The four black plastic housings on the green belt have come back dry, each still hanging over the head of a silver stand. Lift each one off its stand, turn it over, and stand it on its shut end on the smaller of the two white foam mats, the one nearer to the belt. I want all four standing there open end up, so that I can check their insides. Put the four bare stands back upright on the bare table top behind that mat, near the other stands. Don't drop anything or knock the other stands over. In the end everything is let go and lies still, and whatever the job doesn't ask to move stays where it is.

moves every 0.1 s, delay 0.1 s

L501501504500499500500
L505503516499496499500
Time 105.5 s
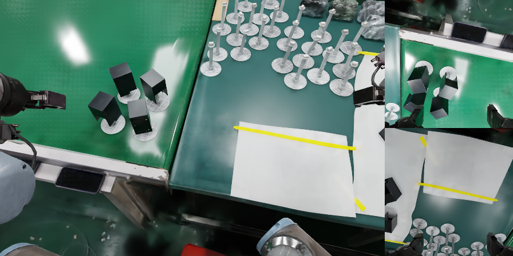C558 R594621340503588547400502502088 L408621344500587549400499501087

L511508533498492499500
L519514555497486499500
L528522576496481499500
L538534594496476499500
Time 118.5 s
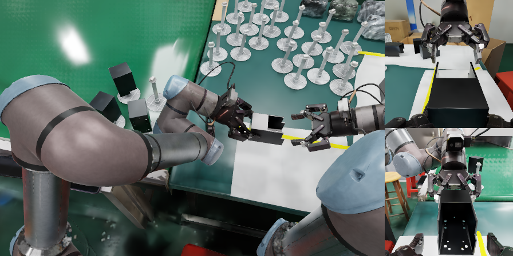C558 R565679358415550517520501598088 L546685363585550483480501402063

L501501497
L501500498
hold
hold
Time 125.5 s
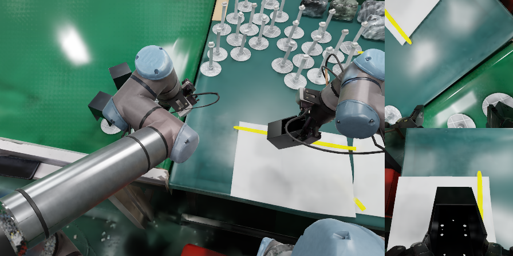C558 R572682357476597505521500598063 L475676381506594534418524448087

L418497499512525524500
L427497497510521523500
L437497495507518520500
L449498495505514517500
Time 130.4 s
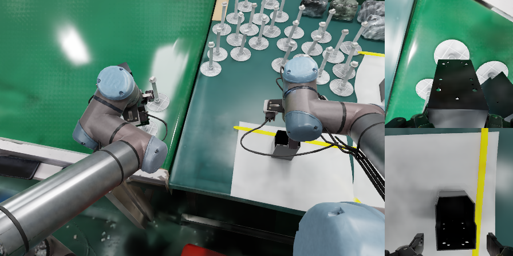C558 R574695360519598498525497597087 L442678388489587549402500479063

R490489482507502526500 L500474500
R489489481507502526500 L500474500
R489490480508502526500 L500474500
R488490480508503525500 L501474500
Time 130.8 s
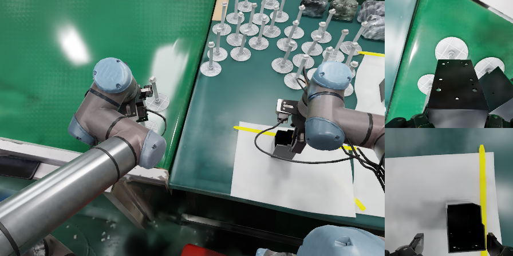C558 R572692356497600504528497596087 L442672388489587549402500479063

R488490480508503525500 L501474501
R488490480508503525500 L501474501
R489489480507503526500 L501475501
R489489480507503526500 L501475500
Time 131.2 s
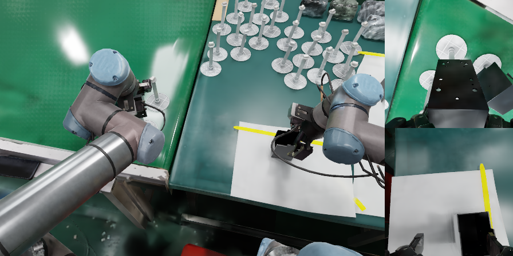C558 R569690351477597512531496595087 L442666388489587549402500479063

R489489480507503526500 L504477499499499499490
R489489480508503525500 L506479498
R492491485506502519500 L506484498
R492492486506502518500 L509487496495497495490
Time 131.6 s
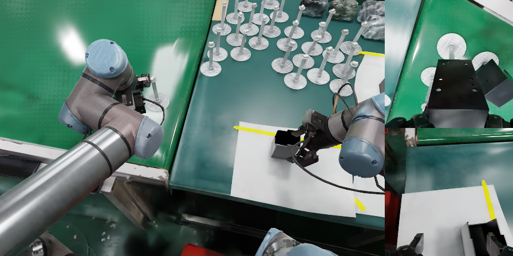C558 R566688346458589518534497594087 L443660388489587548402500478063

R493492487506502518500 L511489496492495493490
R493493488505502516500 L511491495491495492490
R493491488505502518500 L513491495487492489490
R493489487506502520500 L514491494484490486490
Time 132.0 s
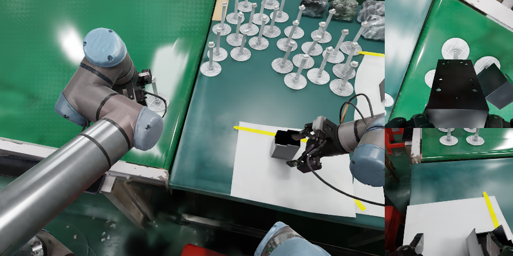C558 R565686343446581523535497593087 L445658387492590543403503476063

R492487487507503523500 L516490493481488483490
R492486486507503524500 L517489492479487482490
R492485486507503525500 L518488492478487481490
R493485487507503524500 L519487492478487481490
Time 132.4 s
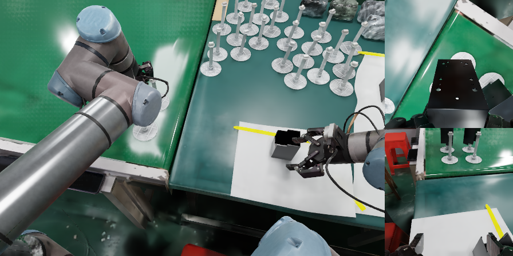C558 R563684339433568528537498593087 L448655385500596529407511466063

R494486489506503520500 L517489493482489484490
R495488490505502517500 L514490494485491487490
R497491493504502511500 L510493496490494491490
R498494496502501507500 L506496498494496495490
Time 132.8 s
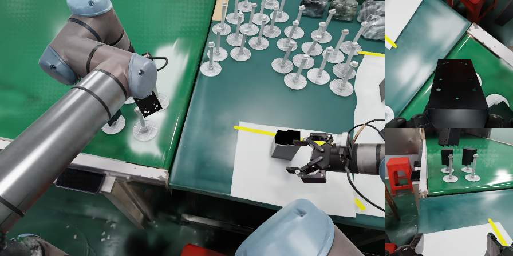C558 R561680336423554533539500592087 L452653383511598514412516455063

R499497498501501504500 L504498499497498497490
R499498499 L502499500
hold
hold
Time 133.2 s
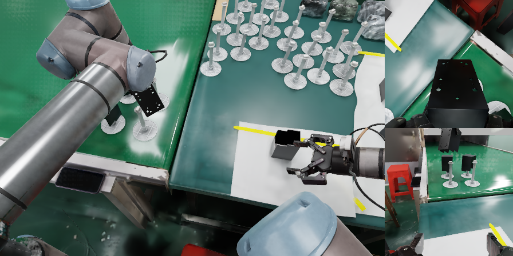C558 R561679336421550534540500592087 L453652382514598510414517453063

hold
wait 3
L504502501500499499490
L515507503499497497490
L532515506498494492490
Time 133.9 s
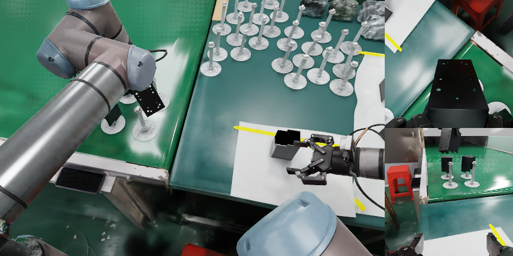C558 R560679336421550535540500591087 L454652383515598510414518452063

L554525508497491487490
L575535508495487482490
L594542506492484477490
L610547500488482473490
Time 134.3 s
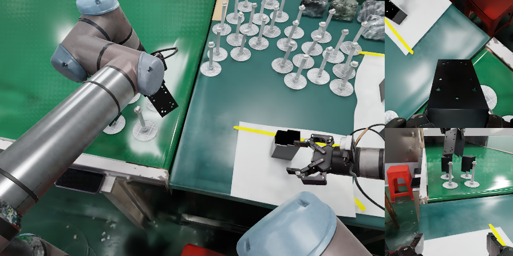C558 R560679336421550535540500591087 L462656384521597509418523447063

L621550492484481470490
L595539491487486476490
L598538482484486475490
L600537472480487475490
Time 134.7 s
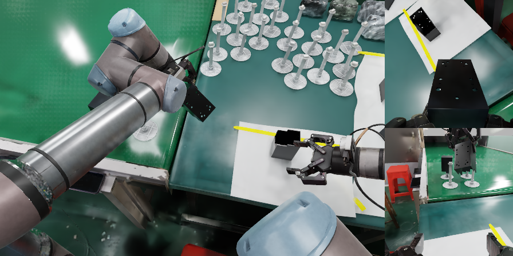C558 R560679336421550535540500591087 L491668383543590503435533431063

L606538460475487473490
L608538447470488472490
L602535437467490473490
L592530430466492475490
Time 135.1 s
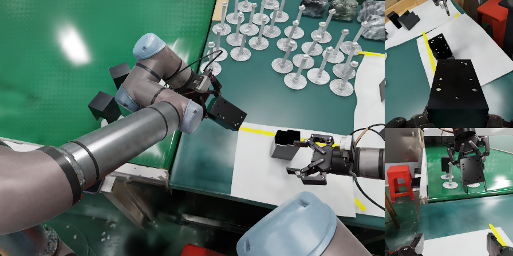C558 R560679336421550535540500591087 L515677374562578493451531419063

L578525426466495479490
L564520427468497482490
L549515432471499486490
L536511442476501489490
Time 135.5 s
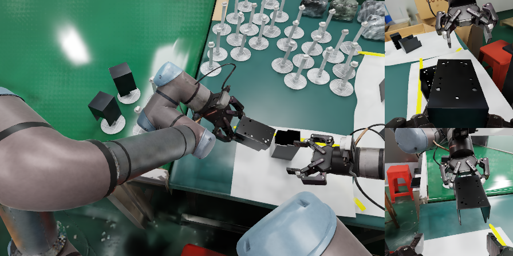C558 R560679336421550535540500592087 L535683357575561477460514409063

L524507456482501493490
L514505471489501496490
L508503483493501498490
L504502490497501499490
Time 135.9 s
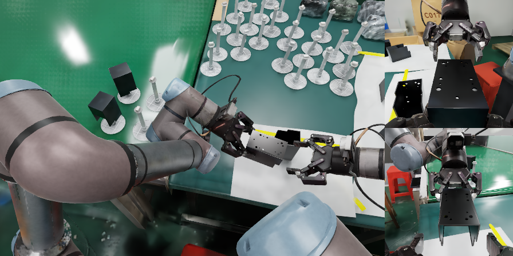C558 R560679335421550535540500592087 L541685346579552467460502408063

L502501495
L501501497
L501501498
hold
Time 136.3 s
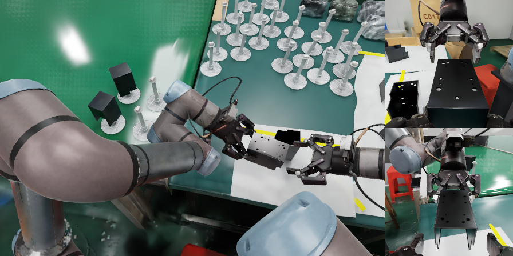C558 R560679335421550535540500592087 L542686344579551465460500408063

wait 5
R498502501
R496503502
R492506504
R488508505
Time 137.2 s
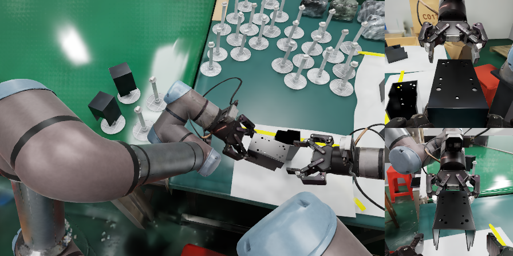C558 R560679336421550535540500592087 L542686344579550465459500409063

R485510506
R484512506
R483512506
R482513506
